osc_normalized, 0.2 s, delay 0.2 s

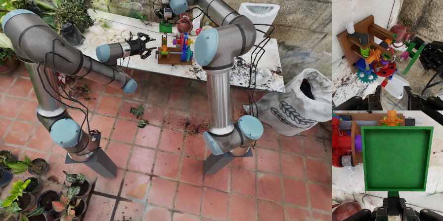R 723 -52 204, 29 6 -96, 2 100 7, 20. L 503 22 220, 55 -78 -30, 55 7 83, 40. Camera -341 3 944, 49 -4 -87, -4 -100 2

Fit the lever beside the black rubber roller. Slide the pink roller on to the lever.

[-0.005, -0.001, -0.010, 0.005, 0.005, -0.001, 1.00, 0.003, 0.001, -0.001, 0.000, 0.000, 0.000, 0.10]
